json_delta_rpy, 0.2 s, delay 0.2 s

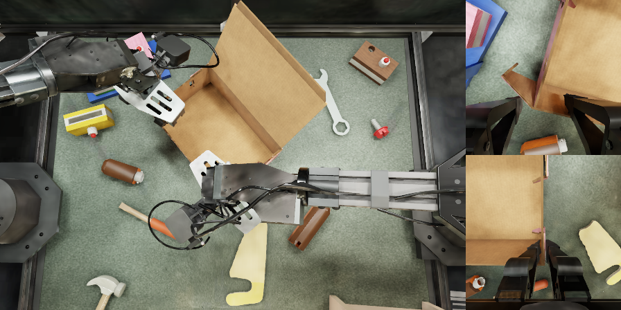R 39 11 71, 1 0 -100, -77 -64 -1, 5. L 200 168 74, -1 -1 -100, -56 -83 1, 46. Camera -1 2 712, 18 1 -98, 1 -100 0

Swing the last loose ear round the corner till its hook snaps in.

{"right": {"grip": 0.01}, "left": {"position": {"x": 2.3, "y": -3.7, "z": -0.2}, "rotation": {"roll": 0.0, "pitch": 0.3, "yaw": -6.6}}}
